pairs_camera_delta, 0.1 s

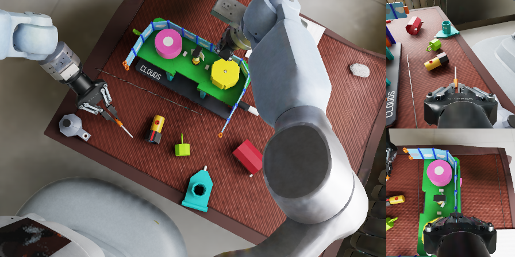R 57 -193 1023, -27 0 96, 47 -87 13, 3. L -200 -22 1102, 48 61 63, -73 68 -9, 9. Camera 1118, 0 -15 -99

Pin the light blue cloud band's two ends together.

R: position x=-2 y=+1 z=+0 rotation rx=+0.0 ry=-0.4 rz=+0.3 grip=-3 | L: position x=+0 y=-2 z=-9 rotation rx=+0.1 ry=+0.2 rz=-0.1 grip=-9
